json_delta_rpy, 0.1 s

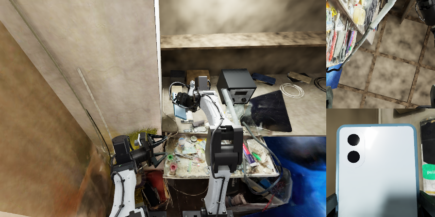R 515 -51 139, 49 50 -71, 1 -82 -57, 77. L 253 38 168, 41 -91 -12, 28 0 96, 98. Camera -61 32 802, 64 1 -77, -1 -100 -2

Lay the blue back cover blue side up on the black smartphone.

{"right": {"position": {"x": -0.4, "y": 0.0, "z": 0.0}, "rotation": {"roll": 0.0, "pitch": 0.1, "yaw": 0.2}, "grip": 0.68}, "left": {"grip": 1.00}}
